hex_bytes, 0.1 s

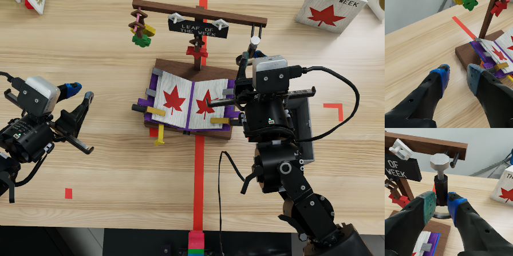R 97 579 251, -11 27 96, 99 0 12, 11. L -184 607 196, 50 44 74, 83 1 -56, 20. Camera 822, 0 98 22, 100 0 0

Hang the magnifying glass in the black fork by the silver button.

81980F82C810802803FFF800800800800800800C93
